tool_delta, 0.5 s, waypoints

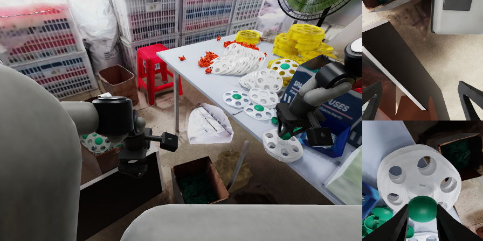R 313 406 343, 0 100 1, -100 0 -3, 31. L -116 458 276, 0 100 -3, 0 -3 -100, 89. Base. Camera 468, 0 72 70, 100 0 0

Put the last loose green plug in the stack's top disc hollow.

R502497509500500500496 L500500500 B500500500
